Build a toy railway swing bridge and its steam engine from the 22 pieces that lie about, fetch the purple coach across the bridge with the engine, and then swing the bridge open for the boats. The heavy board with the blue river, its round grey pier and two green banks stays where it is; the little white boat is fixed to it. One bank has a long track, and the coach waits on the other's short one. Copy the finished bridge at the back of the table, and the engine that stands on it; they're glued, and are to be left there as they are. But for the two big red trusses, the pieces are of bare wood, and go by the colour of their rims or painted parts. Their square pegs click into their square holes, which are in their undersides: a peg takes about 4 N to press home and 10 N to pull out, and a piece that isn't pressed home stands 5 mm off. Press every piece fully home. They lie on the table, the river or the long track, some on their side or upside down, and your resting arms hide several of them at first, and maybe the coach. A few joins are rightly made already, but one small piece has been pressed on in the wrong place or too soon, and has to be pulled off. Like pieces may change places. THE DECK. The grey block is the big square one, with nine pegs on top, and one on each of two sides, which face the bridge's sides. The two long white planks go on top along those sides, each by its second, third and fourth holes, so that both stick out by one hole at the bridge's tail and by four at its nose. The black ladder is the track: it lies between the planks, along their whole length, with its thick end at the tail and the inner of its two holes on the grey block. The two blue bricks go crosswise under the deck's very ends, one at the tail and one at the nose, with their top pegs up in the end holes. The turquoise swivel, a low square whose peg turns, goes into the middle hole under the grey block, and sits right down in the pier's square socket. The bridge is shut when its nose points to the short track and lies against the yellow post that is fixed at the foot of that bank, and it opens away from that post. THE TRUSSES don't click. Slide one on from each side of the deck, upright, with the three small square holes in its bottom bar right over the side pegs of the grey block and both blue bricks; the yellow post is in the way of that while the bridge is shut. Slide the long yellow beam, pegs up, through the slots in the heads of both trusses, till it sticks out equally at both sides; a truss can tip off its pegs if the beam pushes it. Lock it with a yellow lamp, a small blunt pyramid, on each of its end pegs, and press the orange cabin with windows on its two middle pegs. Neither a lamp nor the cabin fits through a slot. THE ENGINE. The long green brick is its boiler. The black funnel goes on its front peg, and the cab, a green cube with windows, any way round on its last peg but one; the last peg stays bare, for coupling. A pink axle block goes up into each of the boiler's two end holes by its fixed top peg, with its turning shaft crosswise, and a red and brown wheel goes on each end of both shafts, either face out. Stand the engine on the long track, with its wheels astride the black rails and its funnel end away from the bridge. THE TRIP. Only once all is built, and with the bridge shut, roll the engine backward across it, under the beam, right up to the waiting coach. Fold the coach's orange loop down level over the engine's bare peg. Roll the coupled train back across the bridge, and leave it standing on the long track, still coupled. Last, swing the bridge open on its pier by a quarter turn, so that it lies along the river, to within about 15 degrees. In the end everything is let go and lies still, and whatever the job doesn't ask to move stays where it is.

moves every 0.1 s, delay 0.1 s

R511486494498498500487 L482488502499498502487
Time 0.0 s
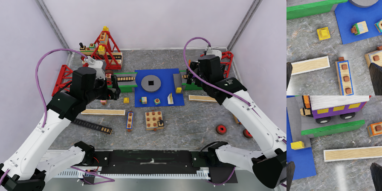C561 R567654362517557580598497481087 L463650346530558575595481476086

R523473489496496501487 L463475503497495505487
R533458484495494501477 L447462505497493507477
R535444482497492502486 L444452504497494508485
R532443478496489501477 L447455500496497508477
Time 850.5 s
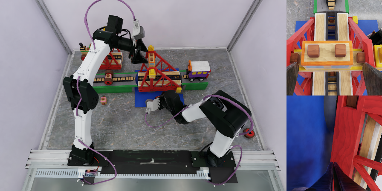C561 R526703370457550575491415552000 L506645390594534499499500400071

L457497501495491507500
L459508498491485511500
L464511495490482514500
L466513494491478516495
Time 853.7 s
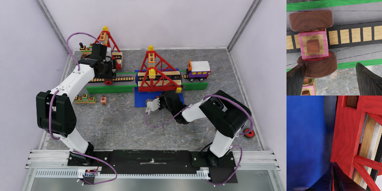C561 R526703370457550575491415552000 L452679385507581558600497492056

L485486507508490502500
L486486506508491503500
L486486506508492503500
L486486506508492503500
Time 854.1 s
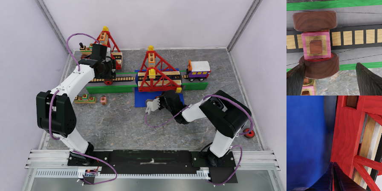C561 R526703370457550575491415552000 L451679385505581559600497495056

L488487506507494502500
L491490505506495502500
L494495504503497501500
L497501501
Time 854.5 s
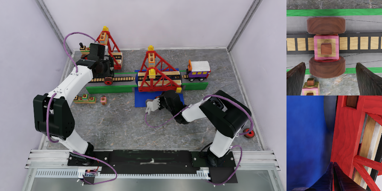C561 R526703370457550575491415552000 L448675387501576564600499500056

L499503500
L500503499
L500503499
L501503499
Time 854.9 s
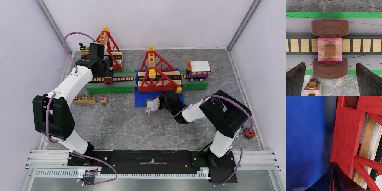C561 R526703370457550575491415552000 L448675387500576565600499501056

L501503499
L501503499
L501503499
L501503499
L501503499
L501503499
L501503499
L501503499
L501503499
L500503499
L500502499
L500502500
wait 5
L500507502
L500514504500500501500
L500518506
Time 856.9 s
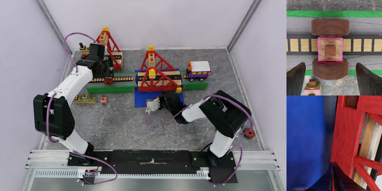C561 R526703370457550575491415552000 L447676387499577564600500501056

L500515507
L500509509
L500504510504500500500
L500503511504500500500
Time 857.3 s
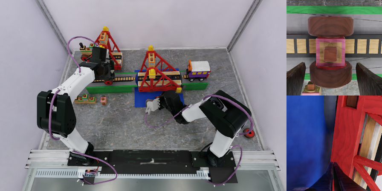C561 R526703370457550575491415552000 L447682387499579562600500501056

L499505510503500500500
L500507510
L500507509
L501505508503501500500
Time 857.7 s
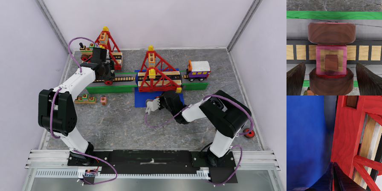C561 R526703370457550575491415552000 L447685388498579562600500502056

L501501507503501500500
L500498506503501500500
L500497506503501500500
L501497506503501500500
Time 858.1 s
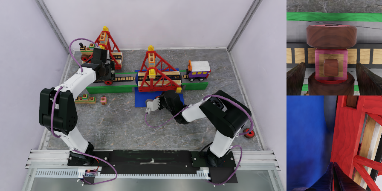C561 R526703370457550575491415552000 L447686389499579562600500502056

L501497505503501500500
L501498505
L501499503
hold
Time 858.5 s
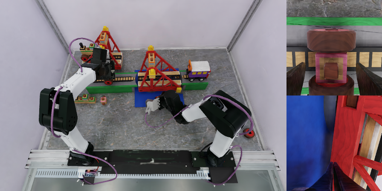C561 R526703370457550575491415552000 L447685390499577564600500501056

hold
hold
hold
hold
L500500499500500500461
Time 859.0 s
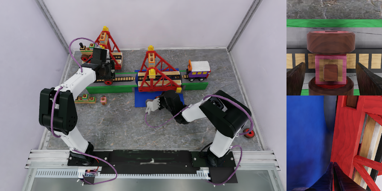C561 R526703370457550575491415552000 L447685390499577564600500501056

L500500499500500500461
L500500499500500500473
L499503496498499501487
L499502496498499501487
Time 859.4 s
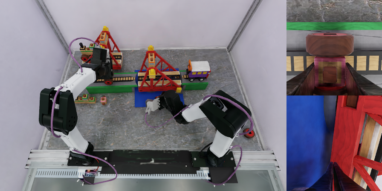C561 R526703370457550575491415552000 L448685391500576565600499501031

L499502496498499501487
L499502496
L499502496
L499502496
L499502496
L500502497
L499502497
L499502497
L499502497
L499502497
L499502497
L499502497
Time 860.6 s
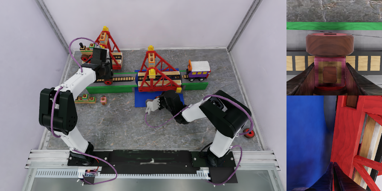C561 R526703370457550575491415552000 L447685391499576565600500501031

L500489499500500500490
L501477502
L488471502
L475466505503500499490
L473470504504501499490
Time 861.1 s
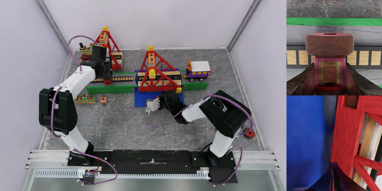C561 R526703370457550575491415552000 L446683390498579562600501502031

L469469509507501498490
L473467510509503498490
L478467513510504498490
L481466514512505498490
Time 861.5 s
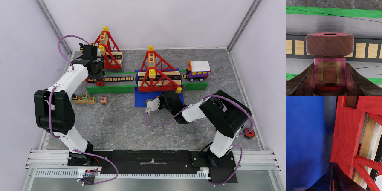C561 R526703370457550575491415552000 L435683387495582557600503505031

L485465516512505498490
L491466517513505498490
L496469518514504498490
L499472519514504498490
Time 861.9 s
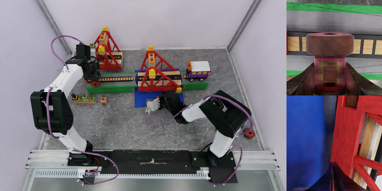C561 R526703370457550575491415552000 L430683386495583556600502505031

L499475519514503498490
L498478519514503498490
L497480519514503498490
L497482519514503498490
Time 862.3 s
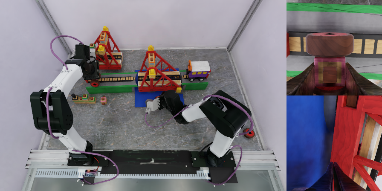C561 R526703370457550575491415552000 L429683386496583556600502504031

L498482519514503498490
L500482519513503498490
L500482519513503499490
L500481518512502499490
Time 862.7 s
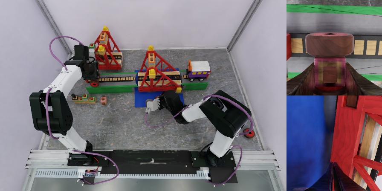C561 R526703370457550575491415552000 L429683387497582557600502504031

L500482518512502499490
L500481518512502498490
L500482517512502498490
L500482516511502499490
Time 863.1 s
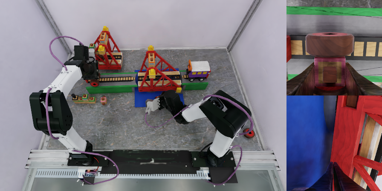C561 R526703370457550575491415552000 L428683387497581558600501503031

L501482514510501499490
L502485512508501500490
L501490508505500500490
L501496504
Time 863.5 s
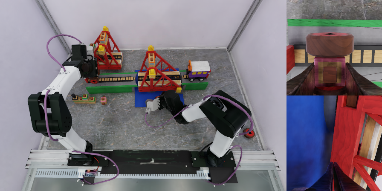C561 R526703370457550575491415552000 L428679390499576565600500502031

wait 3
L501504500498500500490
L501508499497500499490
L502512499496501499490
L502515499495501498490
L502515499494501498490
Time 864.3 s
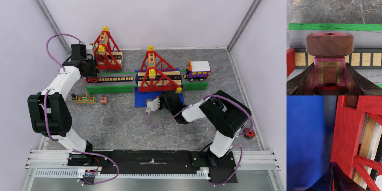C561 R526703370457550575491415552000 L428678391499575566600500502031

L501516499494501499490
L500517499495500499490
L500517499495500499490
L500516499496500499490
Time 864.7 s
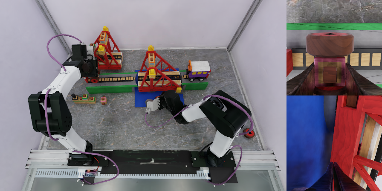C561 R526703370457550575491415552000 L429680391500576565600499501031

L500518499496500499490
L500519499496500500490
L500521499495500500490
L500523498495500500490
L499522497495500500490
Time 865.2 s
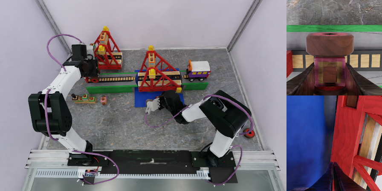C561 R526703370457550575491415552000 L429680392500575566600499501031

L500521497495500500490
L500519497495500500490
L500518497495500500490
L499518497495500500490
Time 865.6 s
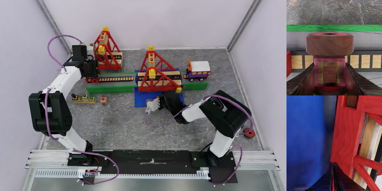C561 R526703370457550575491415552000 L429681392500576565600499501031

L500517497495500500490
L500512497497500500490
L500505498
hold
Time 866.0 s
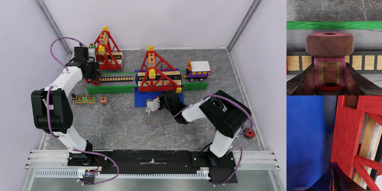C561 R526703370457550575491415552000 L429685391500578562600499501031

hold
hold
hold
L500500499499500500508
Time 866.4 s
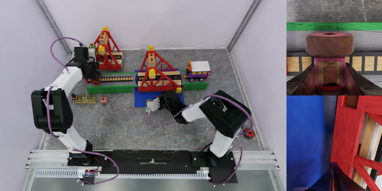C561 R526703370457550575491415552000 L429685391500578563600499501031

hold
L500500499499500500525
L500500499499500500524
L500500499499500500518
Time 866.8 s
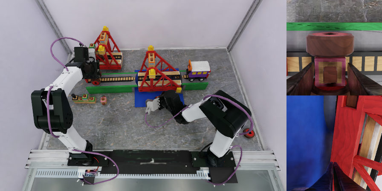C561 R526703370457550575491415552000 L429685391500578563600499501045

hold
hold
hold
hold
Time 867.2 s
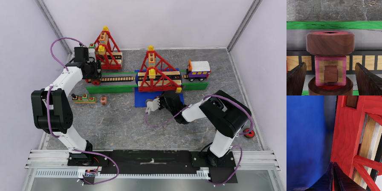C561 R526703370457550575491415552000 L429685391500578562600499501054

hold
hold
L500492499
L500486497
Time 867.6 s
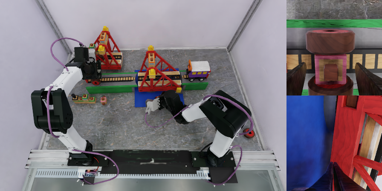C561 R526703370457550575491415552000 L429686390500579561600499501054

L500473492
L500459489
L500459492504500500500
L500465495505500500500
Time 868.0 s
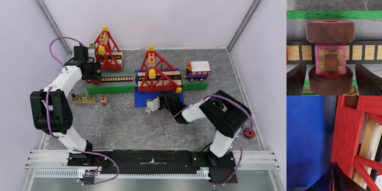C561 R526703370457550575491415552000 L429683388500581559600499501054

L500479497504500500500
L500489498
L500491499
L500491500
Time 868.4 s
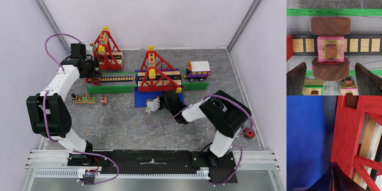C561 R526703370457550575491415552000 L429678387500580560600499501054

L500490501
L500491502
L500492502
L500494502
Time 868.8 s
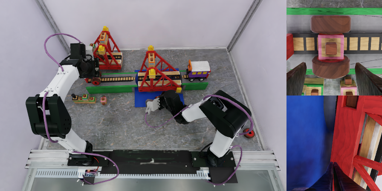C561 R526703370457550575491415552000 L429677387500579561600499501054

L500497502
hold
hold
hold
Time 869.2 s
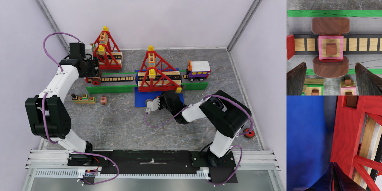C561 R526703370457550575491415552000 L429676387500578562600499501054

hold
R504494490
R509487479
R514481469
R517476462
R514477462
R515484462498503500500
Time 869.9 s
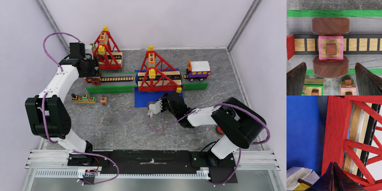C561 R528695363455547576492413549000 L429676387500578562600499501054

R500491472497508503514
R486495482496512507505
R483500491497513507500
R477496500498515511500
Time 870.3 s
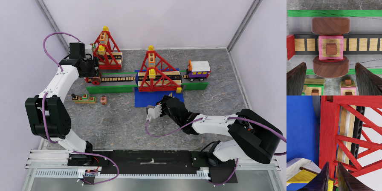C561 R524689355454545576496413549005 L429676387500578562600499501054

R474493504500518514508
R475493505501517514508
R469491505502517517518
R469489505503518520514
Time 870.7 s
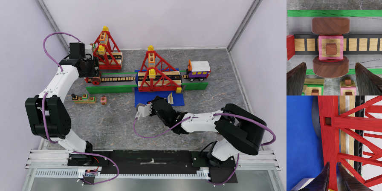C561 R514689355458542580509414550009 L429676387500578562600499501054

R473489506503516518510
R470488505503516520514
R469488505503516521513
R473490505503515519509
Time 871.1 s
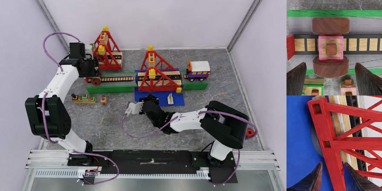C561 R503688356462535586527416547028 L429676387500578562600499501054

R470491503503514521507
R469492503503515522507
R475492503503513519505
R471491502503513521514
